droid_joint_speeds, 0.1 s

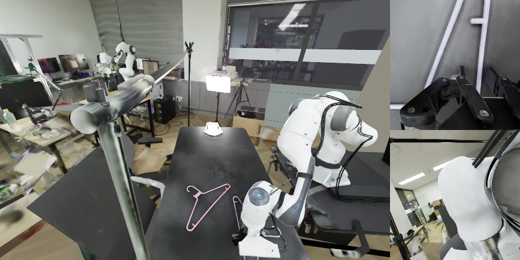R joints 27 50 11 -97 -14 146 136, 525 399 12, -1 2 -100, 100 -1 -1, 35. Camera 722 781 817, 6 -87 -48, -100 -6 0

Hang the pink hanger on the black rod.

[0.00, 0.00, 0.00, 0.00, 0.00, 0.00, 0.00, 0.60]
